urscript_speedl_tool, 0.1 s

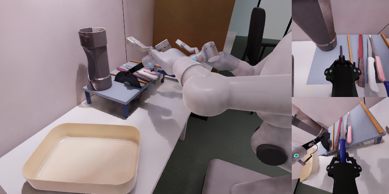R 108 393 877, -86 49 15, 45 57 69, 28. L -97 374 821, -71 58 40, 49 0 87, 6. Camera 541, 0 54 84, 100 0 0

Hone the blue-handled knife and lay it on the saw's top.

speedl(in_tool([0.052, 0.013, 0.029, -0.12, 0.02, -0.18]), a=5) # right
rq_move(255) # right
speedl(in_tool([0.000, 0.000, 0.000, 0.00, 0.00, 0.00]), a=5) # left
rq_move(255) # left
